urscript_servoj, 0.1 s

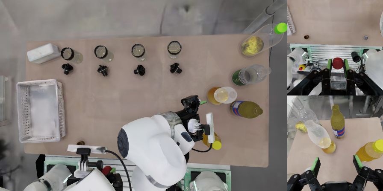R joints 0 -20 32 -139 -34 103 130, 390 -337 191, 15 -70 -69, -99 -12 -9, 82. L joints -24 -13 -33 -99 -6 89 -52, 236 -30 356, -1 0 -100, -2 -100 0, 28. Camera 449 -206 852, 1 14 -99, 0 -99 -14
servoj([0.0029, -0.3567, 0.5658, -2.4258, -0.5851, 1.7910, 2.2746]) # right
rq_move(0) # right
servoj([-0.4102, -0.2207, -0.5833, -1.7347, -0.1124, 1.5559, -0.9151]) # left
rq_move(167) # left

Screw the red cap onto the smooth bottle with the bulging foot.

servoj([-0.0222, -0.2352, 0.6570, -2.4000, -0.7364, 1.7200, 2.3748]) # right
servoj([-0.4109, -0.2274, -0.5828, -1.7414, -0.1138, 1.5587, -0.9130]) # left
rq_move(255) # left
